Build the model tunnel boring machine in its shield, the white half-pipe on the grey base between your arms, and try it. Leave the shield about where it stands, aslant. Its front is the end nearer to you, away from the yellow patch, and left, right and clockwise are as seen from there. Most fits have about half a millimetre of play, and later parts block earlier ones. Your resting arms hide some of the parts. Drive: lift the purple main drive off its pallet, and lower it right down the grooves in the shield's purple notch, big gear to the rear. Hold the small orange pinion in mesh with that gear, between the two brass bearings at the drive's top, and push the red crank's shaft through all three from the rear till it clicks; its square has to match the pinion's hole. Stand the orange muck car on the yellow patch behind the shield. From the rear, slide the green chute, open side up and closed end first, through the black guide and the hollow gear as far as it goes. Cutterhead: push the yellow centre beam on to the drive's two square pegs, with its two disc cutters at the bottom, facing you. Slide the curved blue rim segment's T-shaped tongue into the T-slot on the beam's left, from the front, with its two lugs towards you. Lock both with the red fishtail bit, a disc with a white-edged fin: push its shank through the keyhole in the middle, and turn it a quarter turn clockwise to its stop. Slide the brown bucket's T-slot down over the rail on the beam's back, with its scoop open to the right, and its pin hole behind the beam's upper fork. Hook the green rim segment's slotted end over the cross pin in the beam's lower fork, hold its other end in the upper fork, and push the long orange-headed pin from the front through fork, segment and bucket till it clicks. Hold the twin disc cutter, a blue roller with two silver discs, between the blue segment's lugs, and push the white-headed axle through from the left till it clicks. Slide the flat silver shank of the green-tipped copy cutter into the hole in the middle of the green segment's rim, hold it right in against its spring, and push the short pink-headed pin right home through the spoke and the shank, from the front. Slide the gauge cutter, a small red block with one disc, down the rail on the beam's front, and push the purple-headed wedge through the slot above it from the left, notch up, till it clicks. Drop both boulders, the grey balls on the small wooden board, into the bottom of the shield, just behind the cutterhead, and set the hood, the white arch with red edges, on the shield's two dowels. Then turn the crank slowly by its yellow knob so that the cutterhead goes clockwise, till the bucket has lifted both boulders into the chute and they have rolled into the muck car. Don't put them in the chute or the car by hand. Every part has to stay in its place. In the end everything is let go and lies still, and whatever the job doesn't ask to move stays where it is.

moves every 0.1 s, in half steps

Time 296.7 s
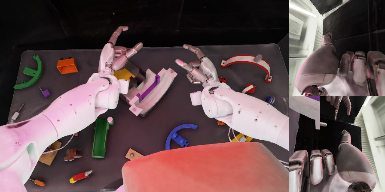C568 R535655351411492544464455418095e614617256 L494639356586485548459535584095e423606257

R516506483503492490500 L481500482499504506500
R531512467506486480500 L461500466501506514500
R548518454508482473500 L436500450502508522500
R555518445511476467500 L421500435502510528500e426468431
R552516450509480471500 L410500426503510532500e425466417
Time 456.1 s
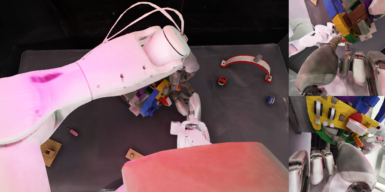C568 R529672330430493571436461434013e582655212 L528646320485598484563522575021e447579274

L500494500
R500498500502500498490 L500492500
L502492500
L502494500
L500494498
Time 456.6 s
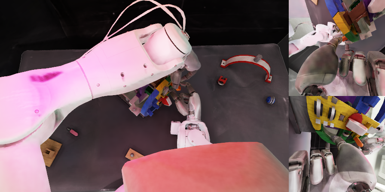C568 R529672331430493571436461434013e582655212 L529644320485598484563522575021e447578274

L500494498
R502496502505500494490 Le504488500
R502494502509500493490 Le504488500
R502494502508500495490
R502494502507500493490
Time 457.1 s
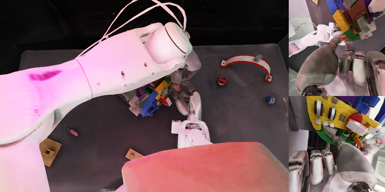C568 R529671331430493571434468432013e583655213 L529643320485598484563522575021e447576274

R502496502505502494490
R502496500504500496490
R502494500506500495490
R502492502507500493490
R502492502507500493490
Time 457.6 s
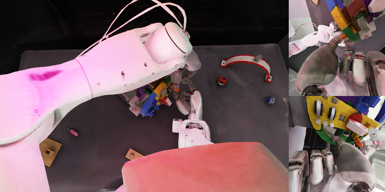C568 R530669331430493571432475430013e583655214 L529643320485598484563522575021e447576274

R502494502506500495490
R502494502506500495490
R502492500507500493490
R502492500509500493490
R502492500509500493490e490502497
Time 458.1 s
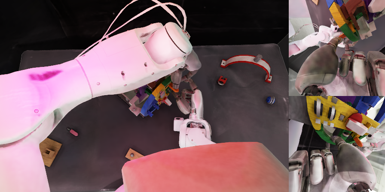C568 R530667332429492570431485429013e584655215 L529643320485598484563522575021e448576274

R500492502507502493490e488502497
R500494500506502495490
R502494500506500495490
R502494500506500495490
R500494500506500495490
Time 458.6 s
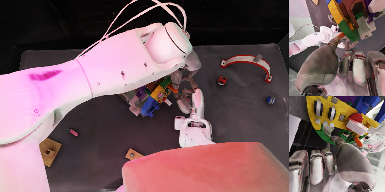C568 R530666332429492570430493429013e583655215 L529643320485598484563522575021e448576274

R500494502506500495490
R500492500507500493490
R500492500507500493490
R500494500509500493490e490502497
R500492500509500493490e488502497
